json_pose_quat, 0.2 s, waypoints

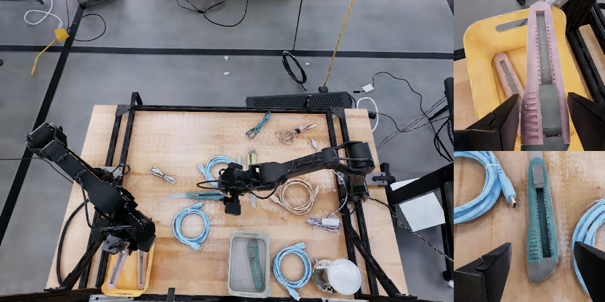R -22 26 59, 1 59 -80, 100 -2 -1, 49. L -233 320 134, -54 17 -82, 25 97 4, 35. Camera -295 4 1033, 41 1 -91, 2 -100 0
{"right": {"position": [-0.022, 0.026, 0.059], "rotation": [0.222, -0.678, -0.665, -0.221], "gripper": 0.049}, "left": {"position": [-0.233, 0.320, 0.134], "rotation": [0.294, -0.116, -0.947, -0.055], "gripper": 0.035}}

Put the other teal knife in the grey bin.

{"right": {"position": [-0.021, 0.026, 0.058], "rotation": [0.223, -0.678, -0.665, -0.221]}, "left": {"position": [-0.234, 0.323, 0.135], "rotation": [0.294, -0.131, -0.945, -0.060], "gripper": 0.000}}
